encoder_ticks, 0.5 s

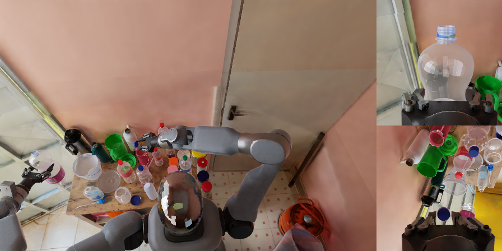R joints -87 -72 84 114 -59 10 8, 387 202 474, 30 76 -58, -95 16 -28, 29. L joints 11 36 45 -86 -93 -5 46, 368 681 393, 90 -13 -43, -19 -98 -11, 75. Camera -157 -23 1407, 56 -3 -83, -9 -100 -2
1064,1230,3004,3348,1372,2161,2144,29,2170,2461,2563,1075,992,1988,2573,75

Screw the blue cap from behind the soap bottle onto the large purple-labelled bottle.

1064,1230,3004,3348,1372,2161,2144,12,2247,2462,2461,1033,1113,1943,2617,52
